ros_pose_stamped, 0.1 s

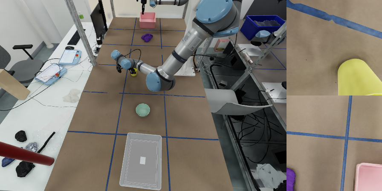R 463 -803 230, 10 6 -99, 8 -100 -5, 35. L 507 170 77, -44 -26 -86, 33 -94 11, 34. Camera 375 1119 1004, 3 -58 -82, -100 -4 0
right_pose: {position: {x: 0.4634, y: -0.8028, z: 0.2301}, orientation: {x: -0.998, y: -0.040, z: -0.051, w: 0.026}}
right_gripper: {position: 0.0345}
left_pose: {position: {x: 0.5075, y: 0.1701, z: 0.0769}, orientation: {x: 0.952, y: 0.151, z: -0.248, w: 0.095}}
left_gripper: {position: 0.0345}

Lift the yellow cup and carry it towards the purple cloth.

right_gripper: {position: 0.0353}
left_pose: {position: {x: 0.5081, y: 0.1708, z: 0.0698}, orientation: {x: 0.953, y: 0.152, z: -0.246, w: 0.093}}
left_gripper: {position: 0.0000}
